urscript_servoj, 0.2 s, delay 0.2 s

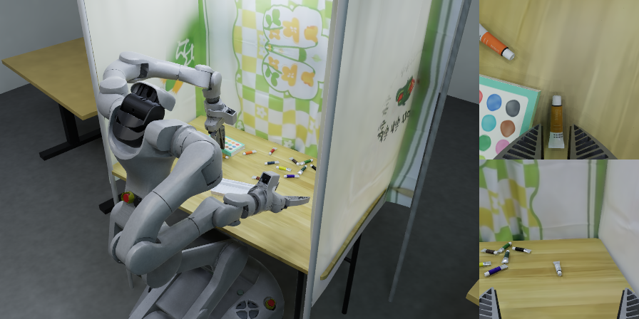R joints -142 5 8 -166 4 -25 6, 356 -264 167, 93 -2 -37, -2 -100 0, 119. L joints -19 53 102 -101 -25 57 -55, 541 235 47, 8 -5 -100, -97 -23 -7, 26. Camera -808 -994 1235, 64 53 -56, 64 -77 0
servoj([-2.4858, 0.0795, 0.1426, -2.8915, 0.0734, -0.4306, 0.1091]) # right
rq_move(1) # right
servoj([-0.3268, 0.9301, 1.7810, -1.7654, -0.4434, 0.9971, -0.9618]) # left
rq_move(200) # left

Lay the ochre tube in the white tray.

rq_move(2) # right
servoj([-0.3135, 0.9109, 1.7791, -1.7481, -0.4435, 0.9970, -0.9549]) # left
